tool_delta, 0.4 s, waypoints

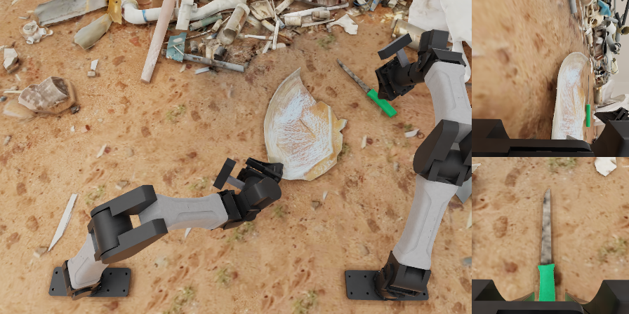R 454 856 574, -27 85 45, 81 -5 58, 44. L 107 868 322, 29 48 83, 38 -85 36, 44. Camera 910, -1 92 39, 100 1 0

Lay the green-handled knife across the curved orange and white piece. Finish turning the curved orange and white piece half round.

R487495524502496502499 L492506515500496501500
